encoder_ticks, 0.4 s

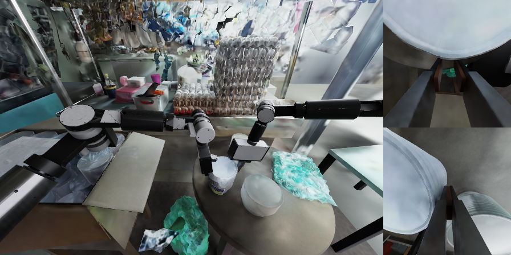R joints 17 73 -21 -85 113 68 58, 531 -220 -57, -1 15 -99, 8 -99 -15, 0. L joints -17 110 12 -65 -112 73 4, 520 -69 -57, 1 -15 -99, -100 -8 0, 17. Torso joints 372. Base. Camera 128 -2 450, 83 0 -55, 0 -100 0
2240,2883,1808,1076,3331,2827,2702,0,1860,3298,2180,1303,771,2876,2091,17,372,0,0,2048

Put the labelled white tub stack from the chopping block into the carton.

2250,2882,1813,1077,3340,2838,2702,0,1852,3299,2171,1310,764,2887,2094,16,372,0,0,2048
